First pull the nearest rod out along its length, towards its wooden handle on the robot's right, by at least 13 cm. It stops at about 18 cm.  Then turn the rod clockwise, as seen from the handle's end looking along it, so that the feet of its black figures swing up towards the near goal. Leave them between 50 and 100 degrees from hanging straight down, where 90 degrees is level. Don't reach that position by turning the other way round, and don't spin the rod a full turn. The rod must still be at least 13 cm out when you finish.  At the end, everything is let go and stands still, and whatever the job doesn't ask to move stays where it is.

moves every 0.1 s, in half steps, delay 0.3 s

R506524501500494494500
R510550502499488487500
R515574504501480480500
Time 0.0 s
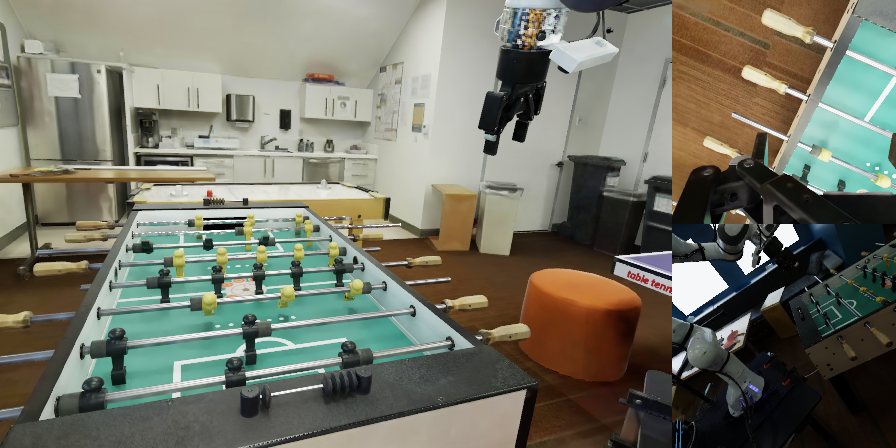C515 R574510426507595530425525439088e650427319

R516590508502474476500
R515590508502472476500
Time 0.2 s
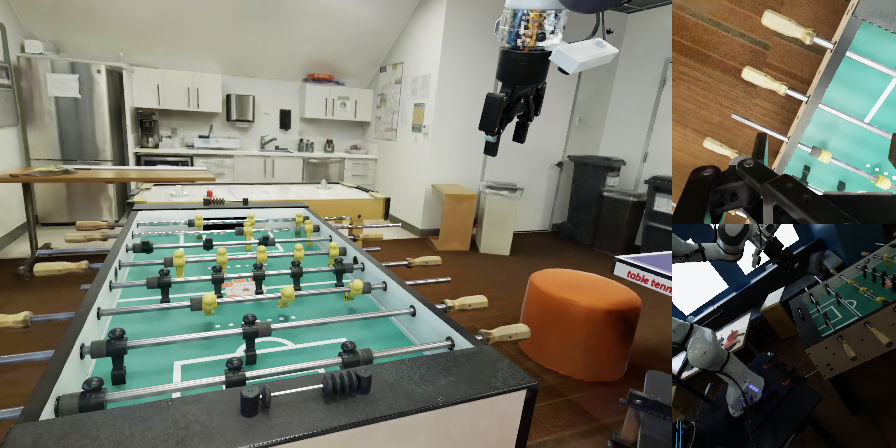C515 R575512426509595530426526438088e650427320

R515590508502472476500
R516588510500472475500
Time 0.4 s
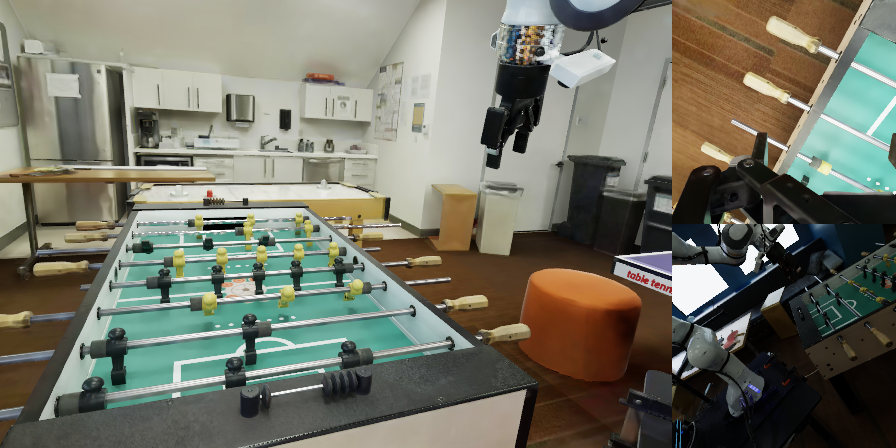C515 R576519426513594531431531434088e648427322

R516584510502472478500
R517586513500472477500
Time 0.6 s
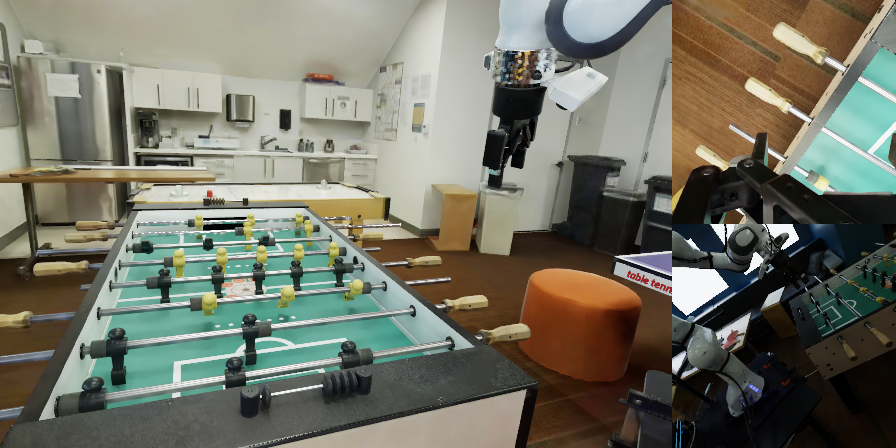C515 R577524426516594531436534431088e647427323

R519588515500472475500
R518584517500472477500
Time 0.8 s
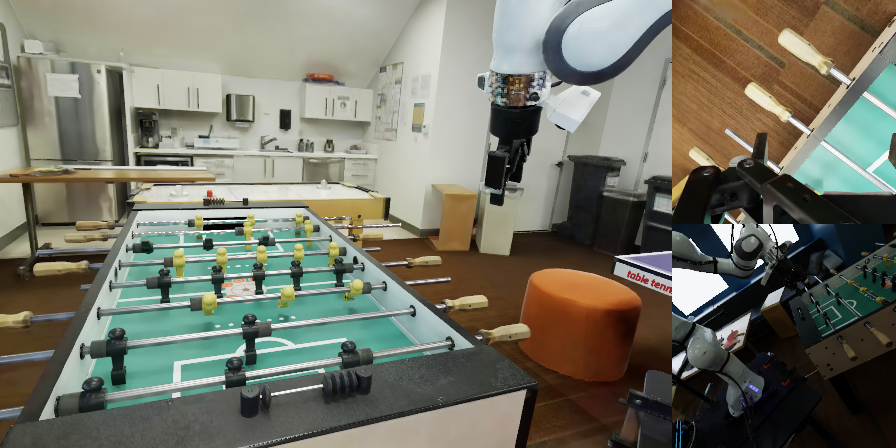C515 R579533426521592533445539426088e644427327

R520586520502472478500
R520588520500472475500
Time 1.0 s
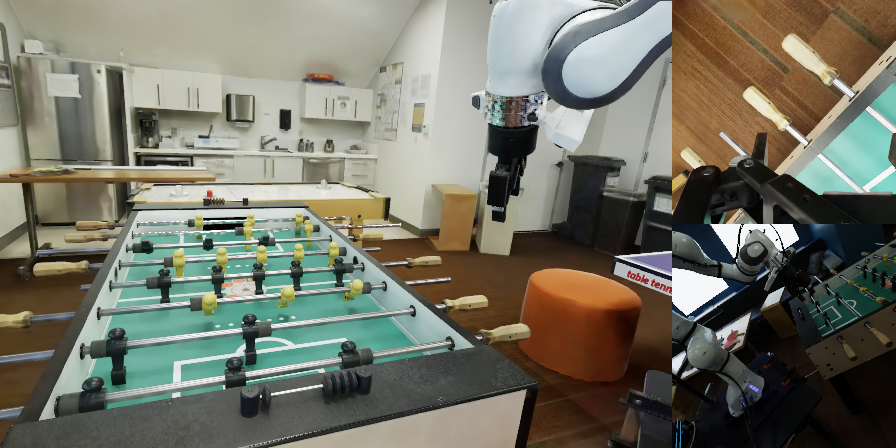C515 R580539427524591534452542423088e641427330

R520584518500474477500
R518586519502474478500
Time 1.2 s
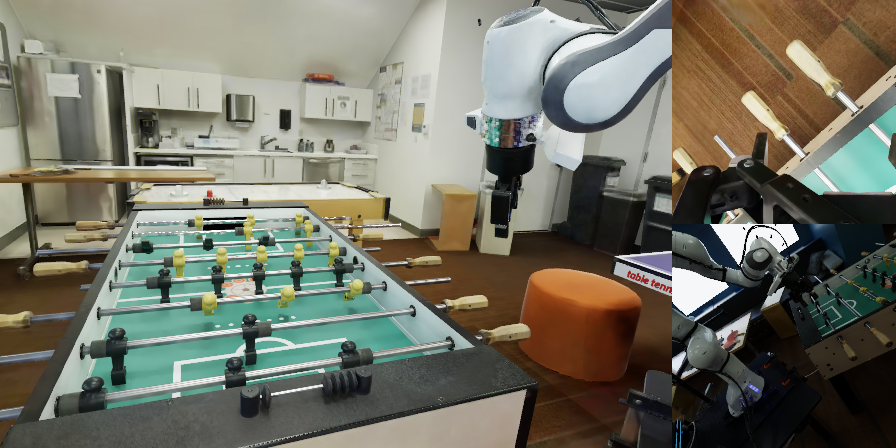C515 R582544427527590535458544421088e639427332

R517588521502474478500
R517586521501476480500
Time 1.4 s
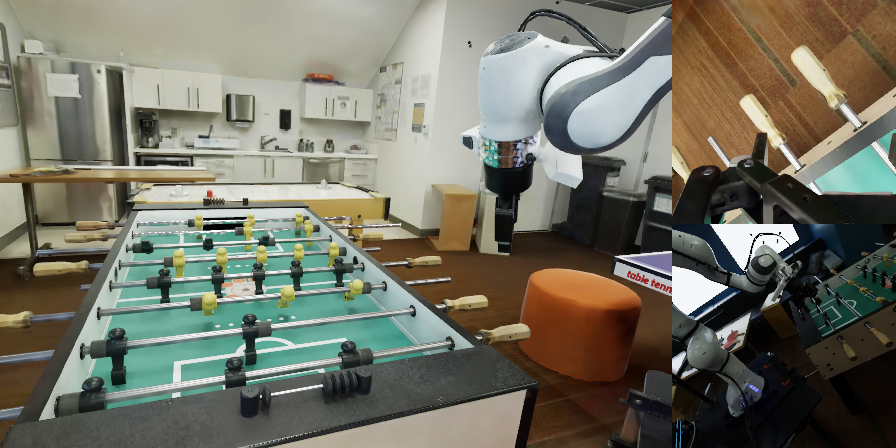C515 R584551428530588537467546418088e636428336

R519590521501478480500
R519590523501478480500
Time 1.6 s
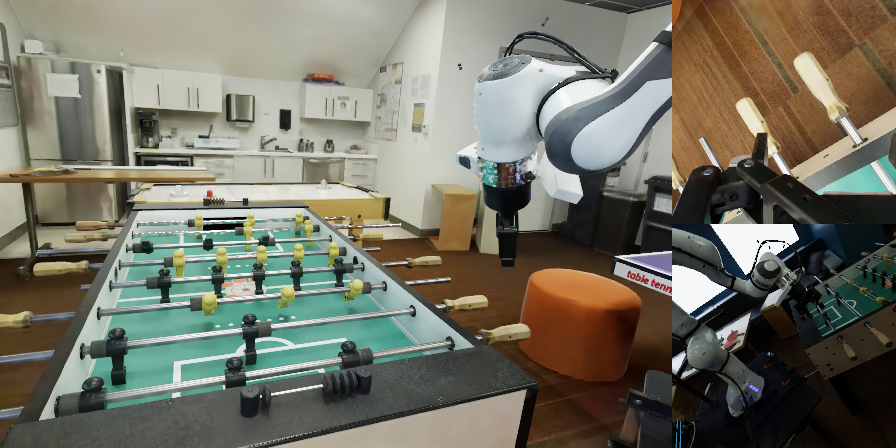C515 R586559430534585540479548415088e632429341

R518586527503480480500
R516586533503478480500
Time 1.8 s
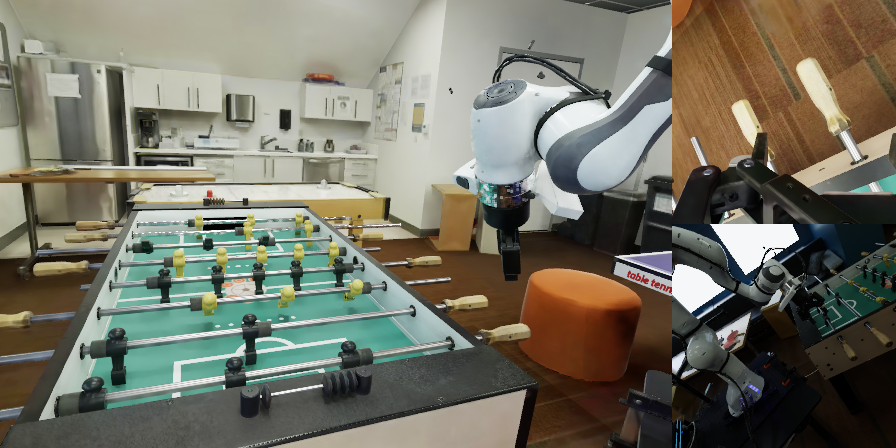C515 R588565430537583542487549414088e629431345

R517588537503478480500
R515586539503478482500
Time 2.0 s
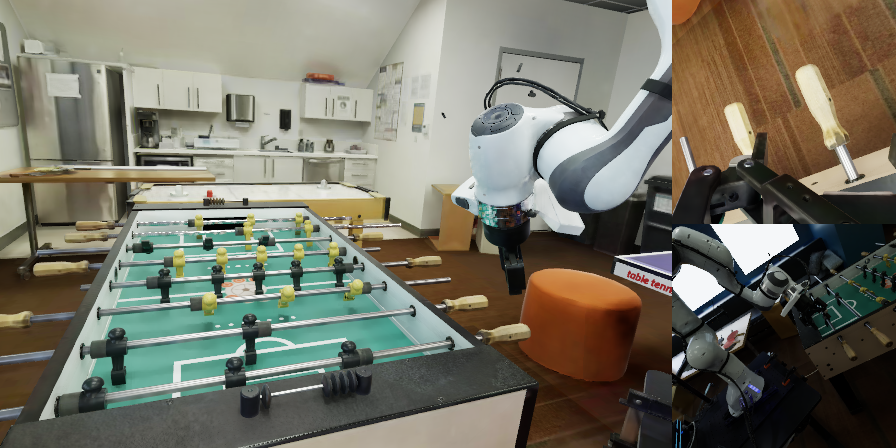C515 R590572431540580544496550413088e625433349

R516588541501478482500
R518590544501478480500
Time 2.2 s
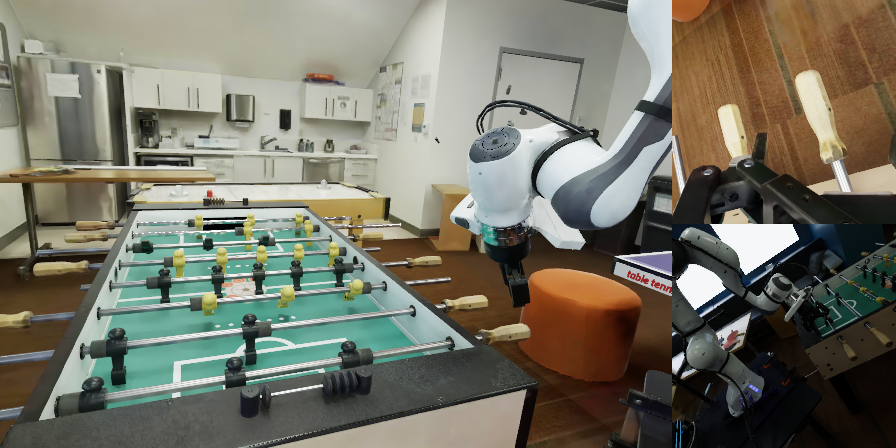C515 R593578432542578547505550413088e622435354

R516586543503480480500
R519586546504482485500
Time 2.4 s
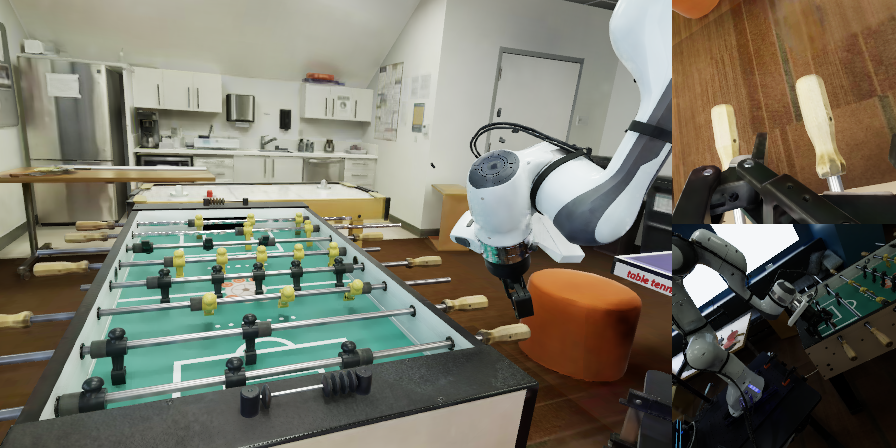C515 R594583434543576549511549414088e619438358

R521580549505486489500
R519572548504490491500
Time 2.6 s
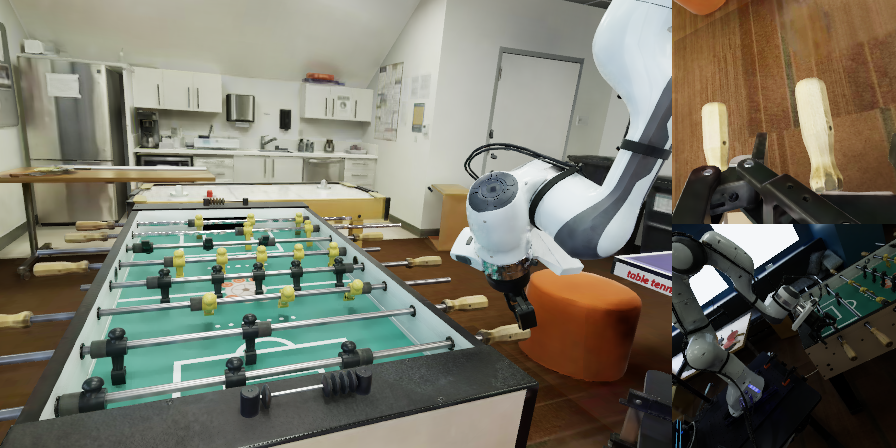C515 R597591436544573552521547414088e615442363

R512558542503494495500
R507546539
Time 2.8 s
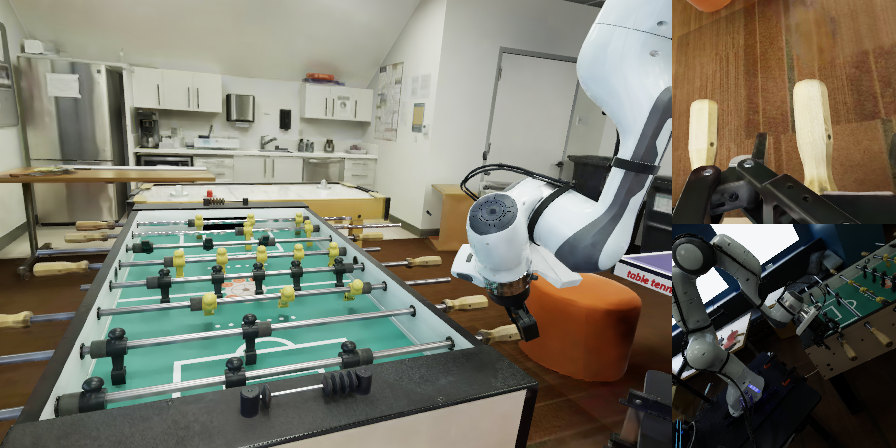C515 R600597439545571554527546416088e612446368

R505538536
R504532532
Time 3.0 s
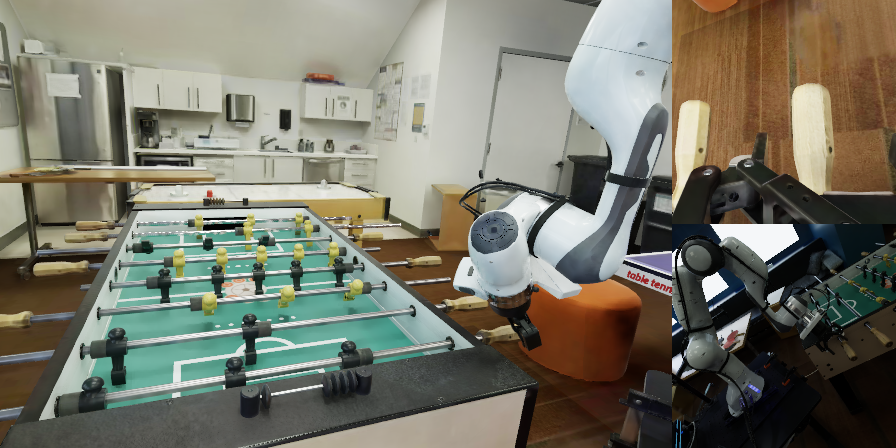C515 R602602441546570554530546416088e610450371

R505528528
R504524526
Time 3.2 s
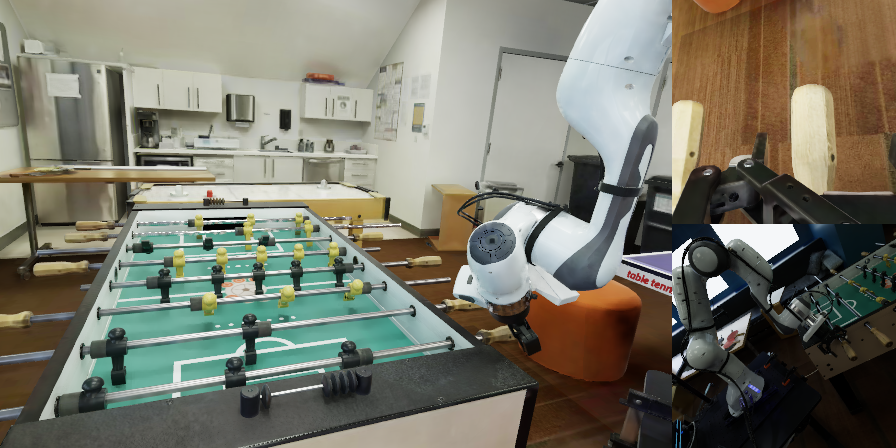C515 R603604443546569555531545416088e608453373

R502522523
R503520521
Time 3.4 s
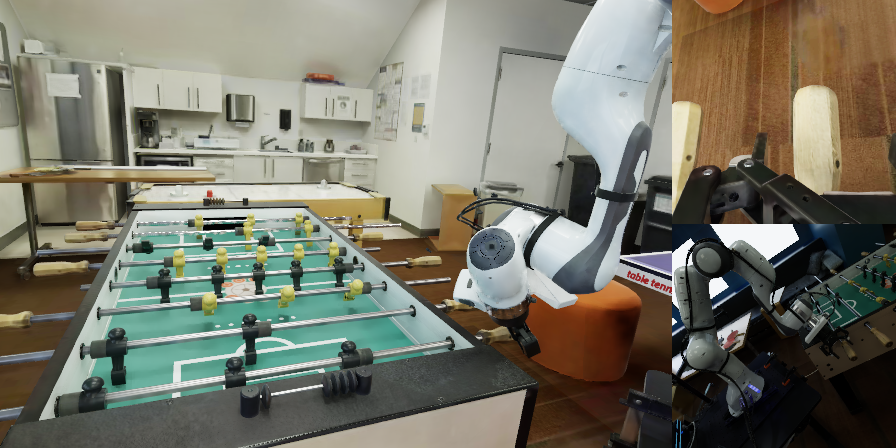C515 R604606444547569555531545417088e608454375

R503520521
R503518521
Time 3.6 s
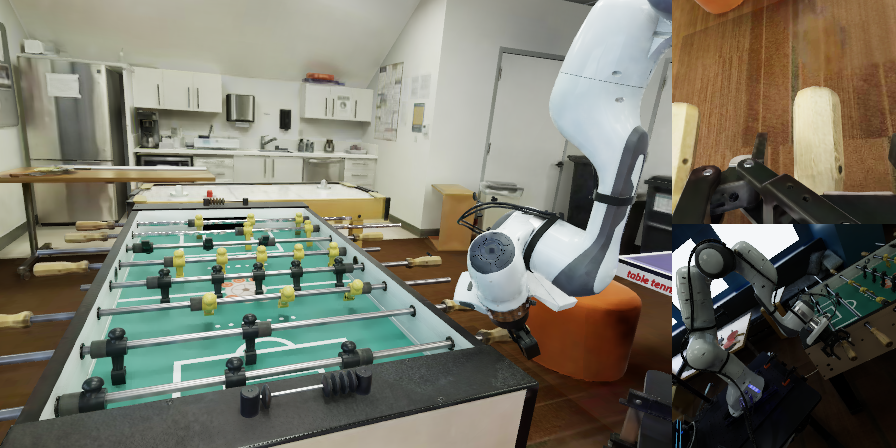C515 R604607445547569555532546417088e607455376

R499514518
R498510514
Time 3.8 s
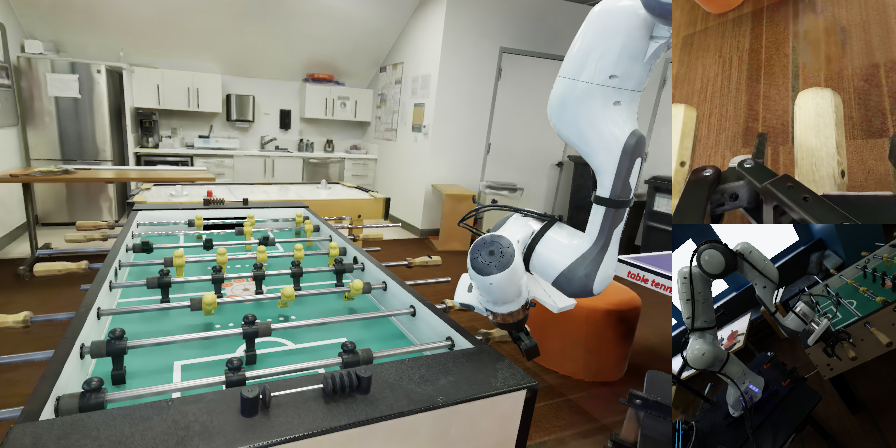C515 R605609446547569555532546417088e607456377

R497508512
R495506511
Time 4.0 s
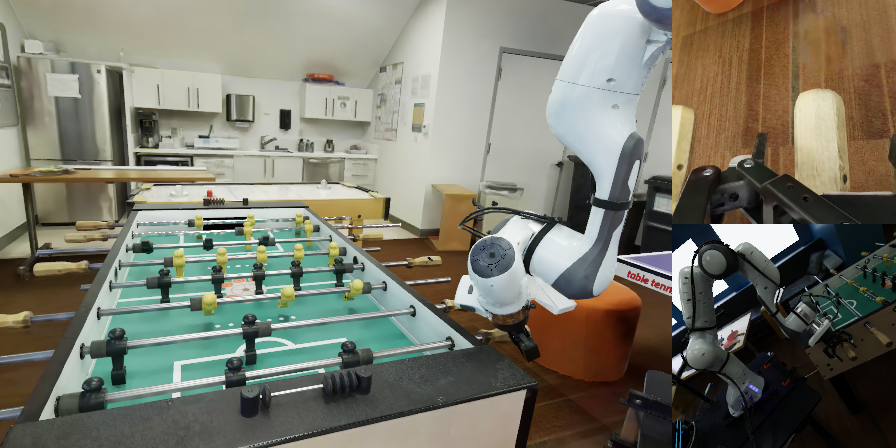C515 R606610447547569555532546417088e607457377

R495504511
R495504511
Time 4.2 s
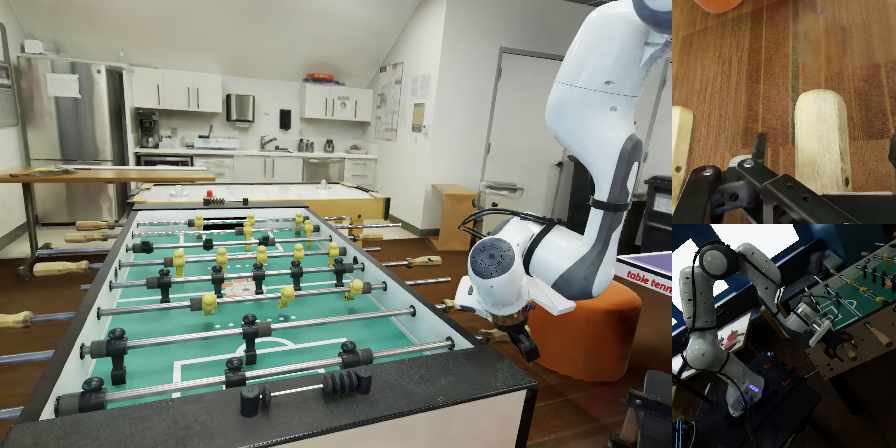C515 R606610447547569555532546417088e607458378

R498502508
R499502506
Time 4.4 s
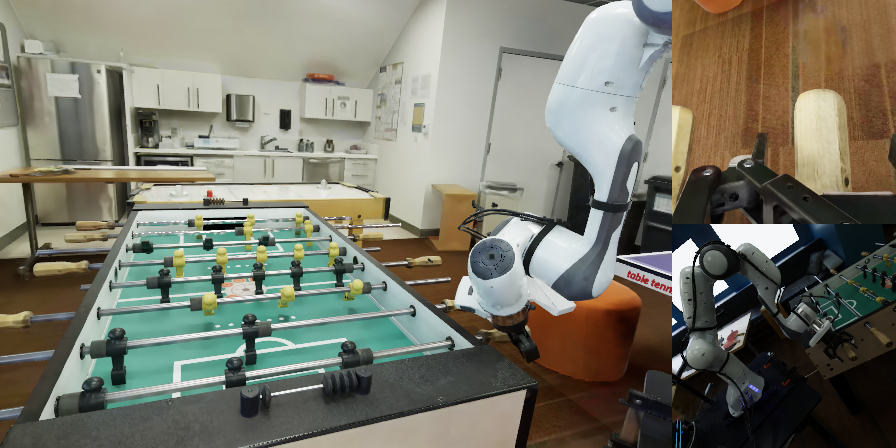C515 R605610447546569556531546417088e607458378

hold
hold
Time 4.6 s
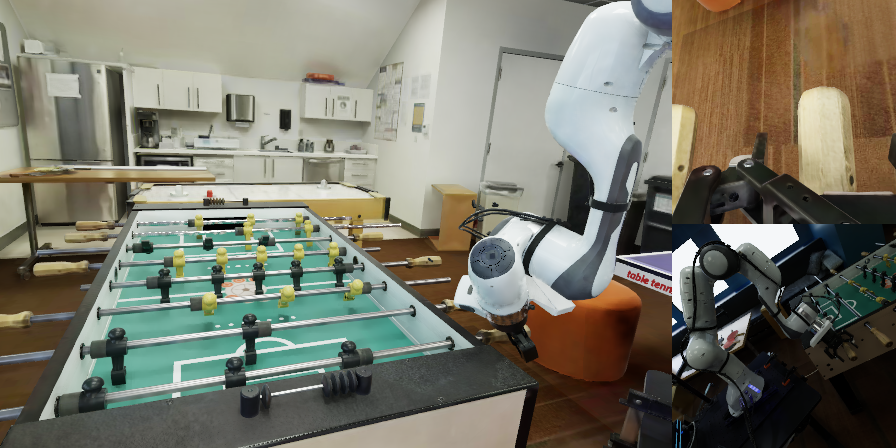C515 R605610448545569556531547417088e607458378

hold
hold
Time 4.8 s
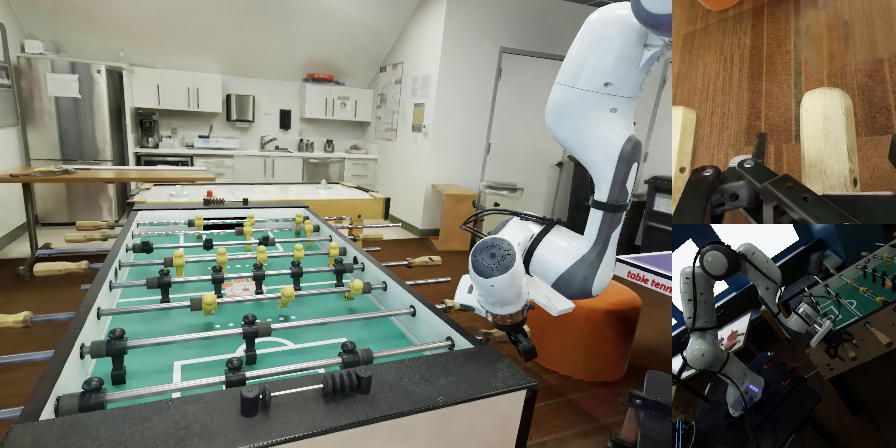C515 R605611448545570556530547417088e607458378

hold
R500496498500498498483
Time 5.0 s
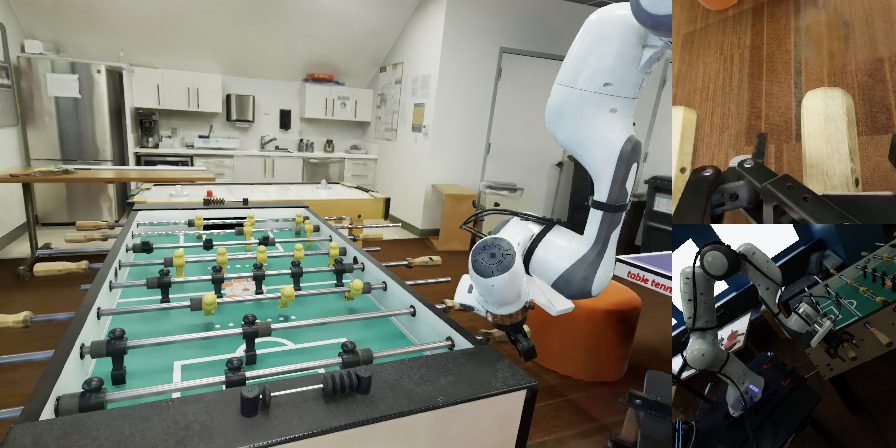C515 R605611449545570556530547417088e607458378

R503494497500498498483
R503494497500498498460
R503494495500498500460
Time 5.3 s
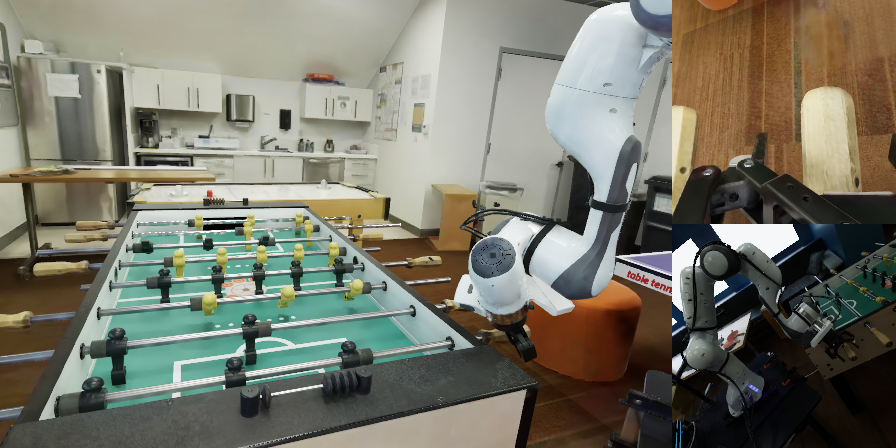C515 R605611449545570556530547417085e607458378

R503494495500500500460
R503494495500500500460
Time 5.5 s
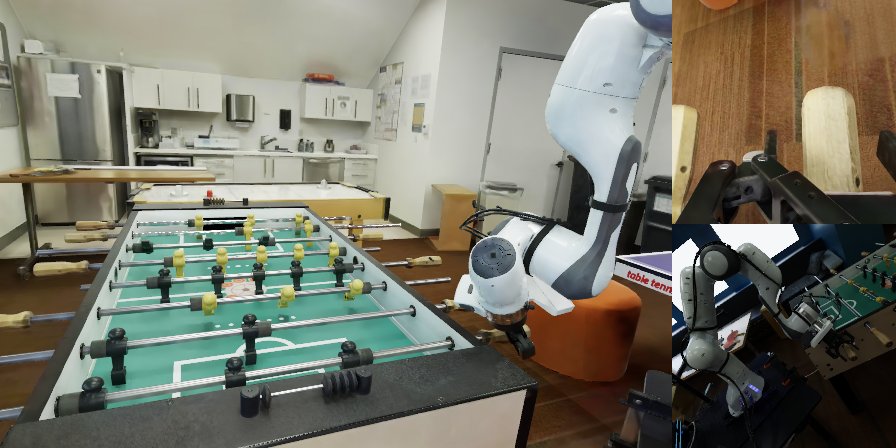C515 R605611449545570556531547417070e607458378

R505494495500500500460
R505494495500500500460
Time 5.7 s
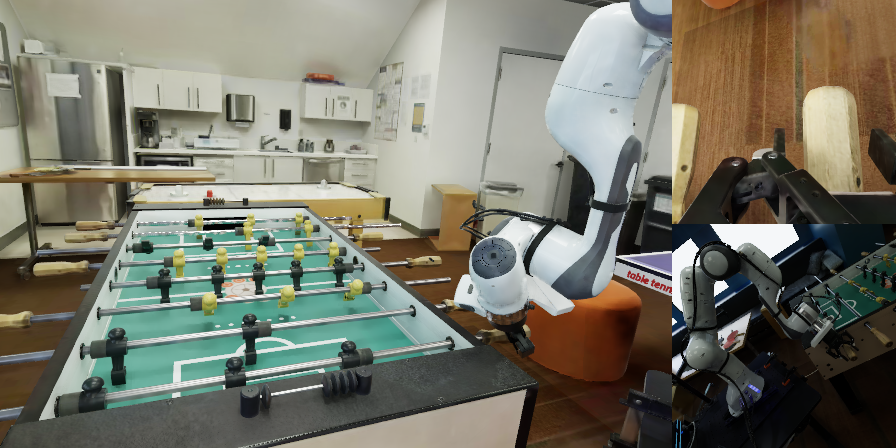C515 R605611449544570556531547417054e607458378

R506496493500500500466
R506496493500500500465
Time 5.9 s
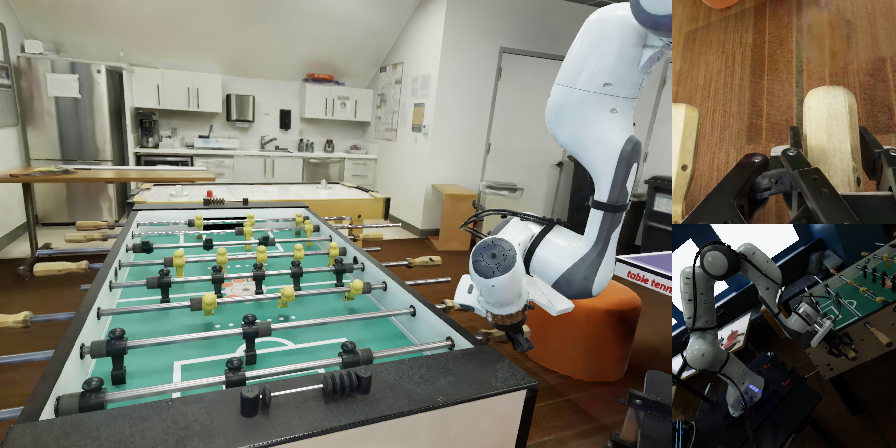C515 R605610449544570557531547418035e607458378

R506496493500500500465
R506496493
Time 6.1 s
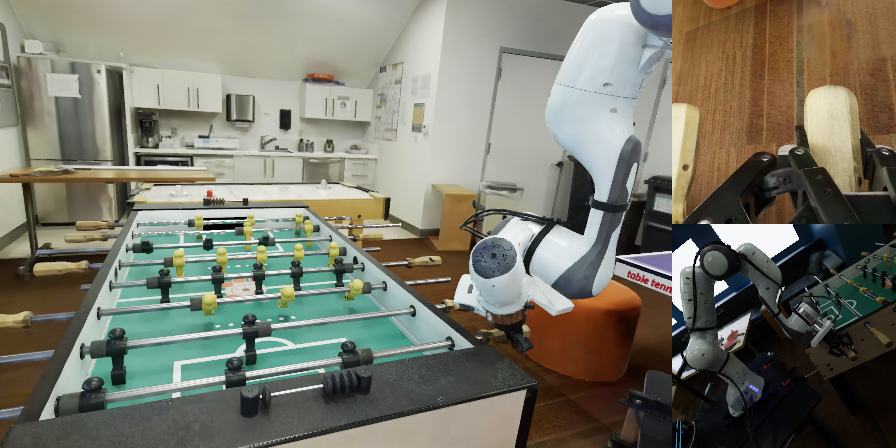C515 R605610449544570557531547418035e607458378

R506496493
R504496493
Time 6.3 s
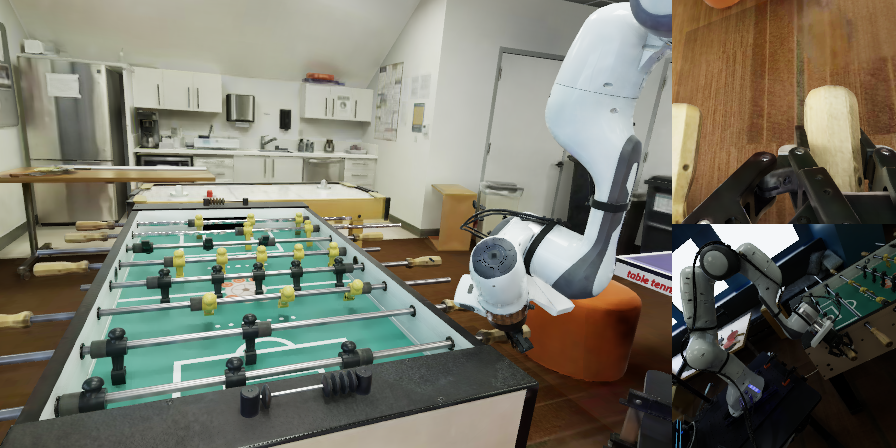C515 R605610449544569557531548418035e607458378

R504496493
R521496499
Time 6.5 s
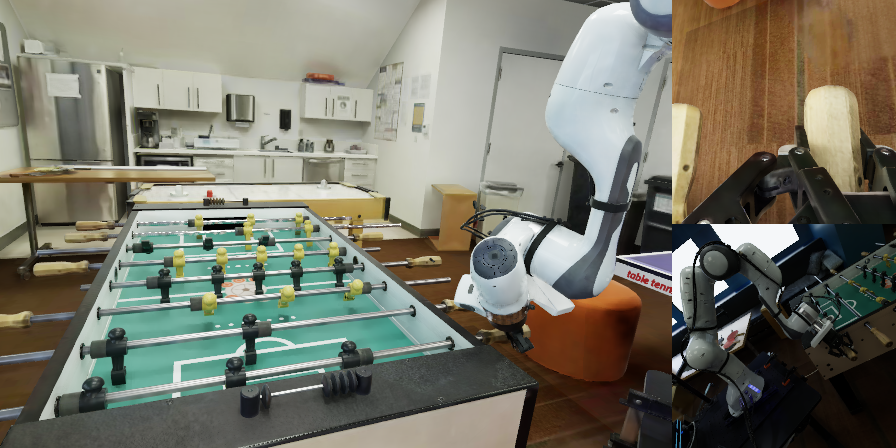C515 R605610449544569557531548418035e607458378

R538496506
R564496514
R583496521
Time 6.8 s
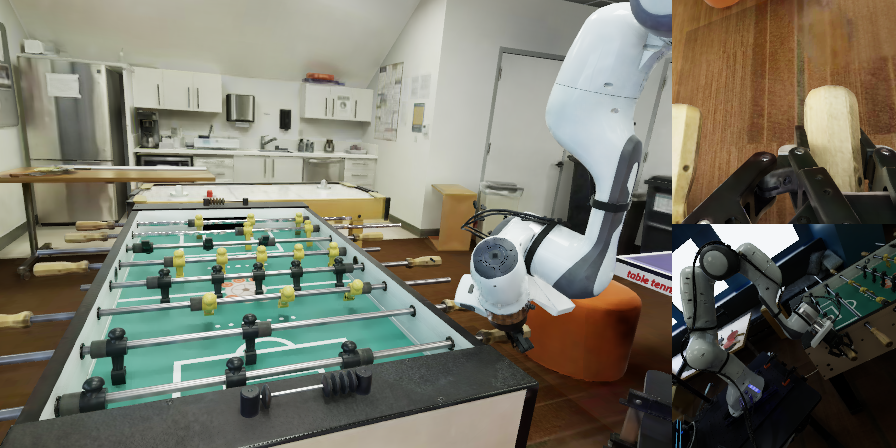C515 R605610449544570557531548418035e607458378

R579496520
R585496522
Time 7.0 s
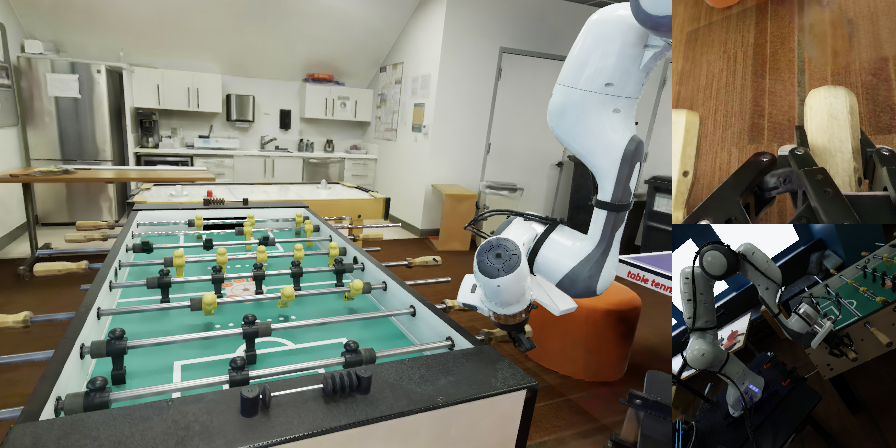C515 R608610450544570557531548418035e608458379

R589496523
R576496519
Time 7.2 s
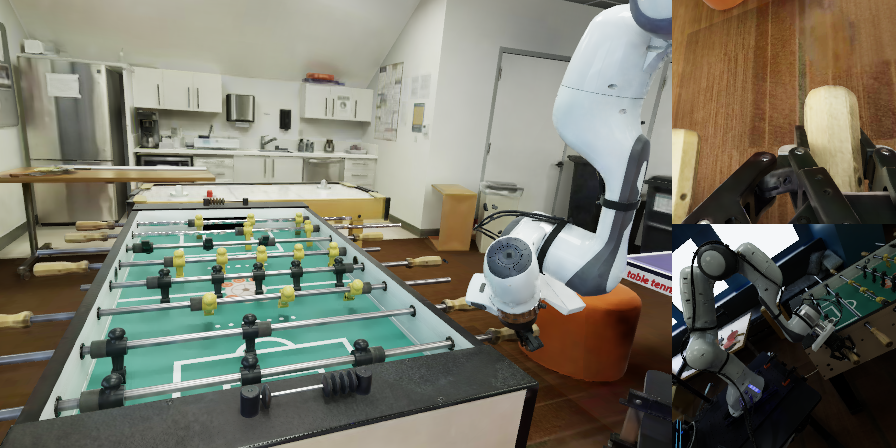C515 R612610452543570557531548418035e609458379

R581496521
R581496521
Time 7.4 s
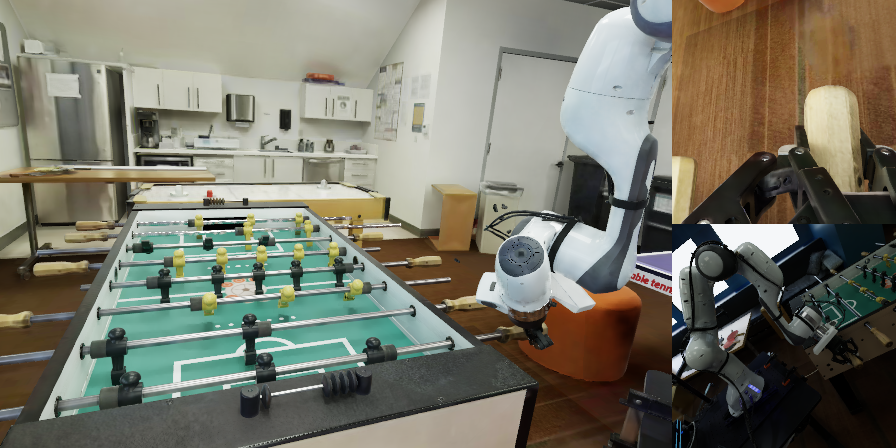C515 R619610454543570557531548418035e612458381

R583496521
R566496515500502494490
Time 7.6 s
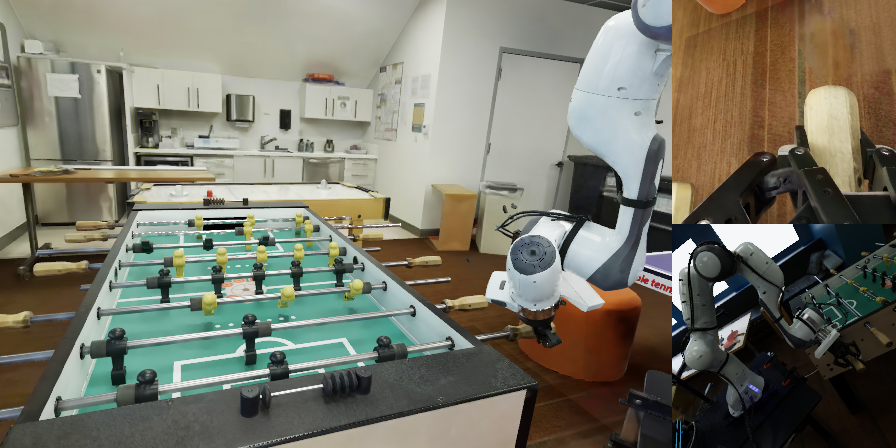C515 R624610456543570557531548418035e614458382

R561496513500504494490
R555496512500504494490
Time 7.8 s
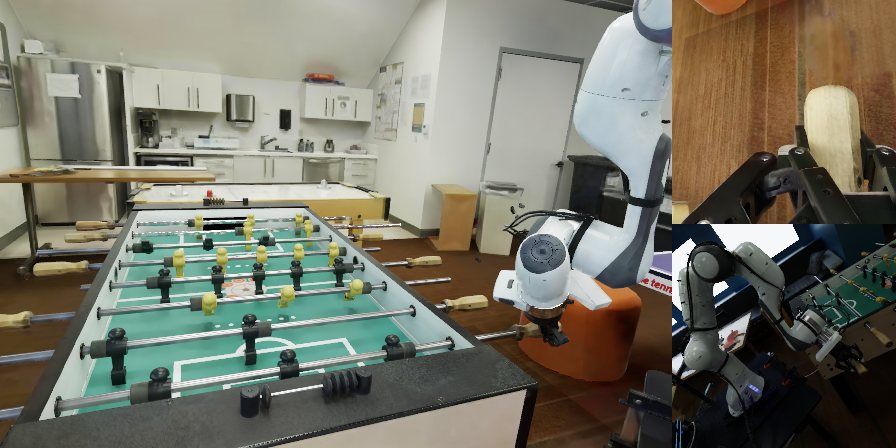C515 R628610458542570557531548418035e616458383

R555496512499504496490
R555496512
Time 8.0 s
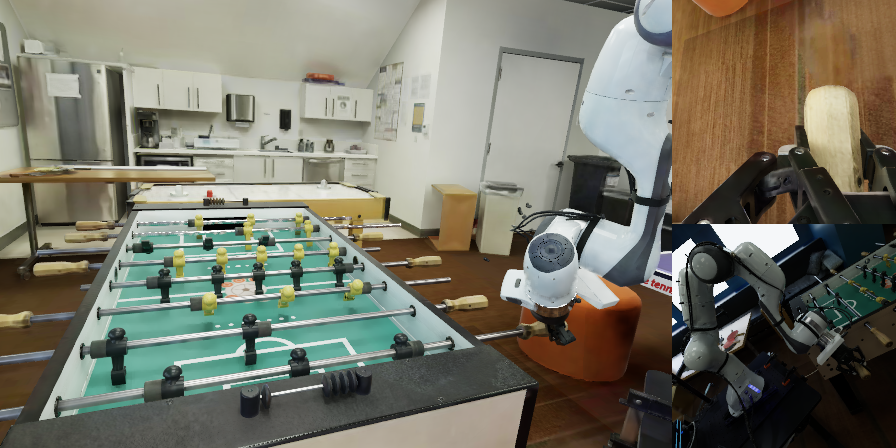C515 R631610459542570557531548418035e617458384

R553496510494502492490
R551496509488502491490
